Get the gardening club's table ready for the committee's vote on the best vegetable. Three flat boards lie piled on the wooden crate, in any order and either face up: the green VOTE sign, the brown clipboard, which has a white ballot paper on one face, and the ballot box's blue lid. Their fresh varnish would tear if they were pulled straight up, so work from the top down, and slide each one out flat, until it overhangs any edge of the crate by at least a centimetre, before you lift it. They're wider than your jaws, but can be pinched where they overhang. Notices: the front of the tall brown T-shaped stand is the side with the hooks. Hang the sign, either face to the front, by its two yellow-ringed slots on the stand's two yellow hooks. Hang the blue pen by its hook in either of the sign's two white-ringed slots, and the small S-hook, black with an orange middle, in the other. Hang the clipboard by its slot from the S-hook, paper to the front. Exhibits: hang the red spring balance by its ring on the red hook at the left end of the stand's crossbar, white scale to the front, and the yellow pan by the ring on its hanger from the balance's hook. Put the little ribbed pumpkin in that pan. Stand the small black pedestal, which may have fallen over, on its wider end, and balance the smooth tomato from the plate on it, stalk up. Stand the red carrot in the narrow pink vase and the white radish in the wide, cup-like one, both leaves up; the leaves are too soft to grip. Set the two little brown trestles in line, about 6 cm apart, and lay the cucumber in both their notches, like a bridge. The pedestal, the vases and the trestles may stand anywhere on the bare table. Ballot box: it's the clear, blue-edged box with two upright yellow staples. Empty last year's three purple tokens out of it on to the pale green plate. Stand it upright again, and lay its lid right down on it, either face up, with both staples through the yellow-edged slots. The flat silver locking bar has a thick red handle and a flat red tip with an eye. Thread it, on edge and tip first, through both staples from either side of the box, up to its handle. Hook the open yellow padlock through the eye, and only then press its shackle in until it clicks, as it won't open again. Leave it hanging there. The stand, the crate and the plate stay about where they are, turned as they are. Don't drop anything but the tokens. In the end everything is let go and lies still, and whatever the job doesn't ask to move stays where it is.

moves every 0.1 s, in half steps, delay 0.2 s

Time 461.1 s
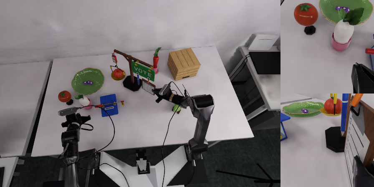C561 R520739389419517556556497583005 L409708331474563573596508527000

R496504498
R496506496
R496506496
R496510496
R496512496
R500514498
R504516502
R504516502
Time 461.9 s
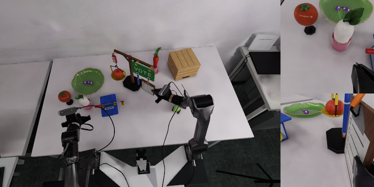C561 R519739389418516556556496583005 L409708331474563573596508527000

R502514500
R502512500
R502512500
R502510500
R502506502
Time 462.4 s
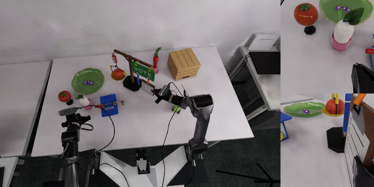C561 R519740389418516555555496583005 L409708331474563573596508527000

hold
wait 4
R500500500502500498516
R500500500502500498516
R500500500500500498512
hold
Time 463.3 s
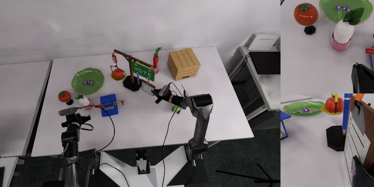C561 R519741389418516555556497583013 L409708331474563573596508527000

hold
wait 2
R513498491
R525494481498502496500
R525494481
R523494479
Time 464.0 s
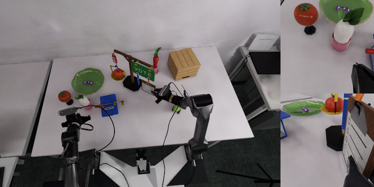C561 R520740389419517556556496583020 L409708331474563573596508527000

R521496479496500498500
R523496479496500496500
R519498481
R517498483
R517498483496500498500
